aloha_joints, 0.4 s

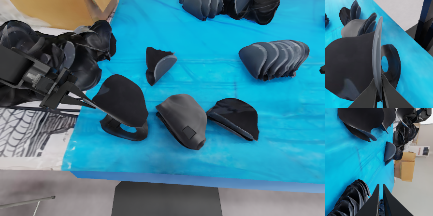R joints -79 81 101 -83 25 -11 -70, 490 -397 180, 17 88 -45, 13 43 89, 6. L joints 41 -60 -42 105 6 -79 23, 415 211 126, -19 -78 -60, -84 44 -31, 5. Torso joints 100. Base. Camera 217 25 451, 50 0 -86, 0 -100 0
[0.717, -1.053, -0.732, 1.829, 0.105, -1.373, 0.401, 0.05, -1.376, 1.422, 1.756, -1.444, 0.434, -0.201, -1.220, 0.06, 0.100, 0.000, 0.000, 0.000]

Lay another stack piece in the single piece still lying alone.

[0.703, -1.046, -0.844, 1.829, -0.079, -1.252, 0.567, 0.00, -1.376, 1.422, 1.756, -1.444, 0.434, -0.205, -1.220, 0.06, 0.100, 0.000, 0.000, -0.001]
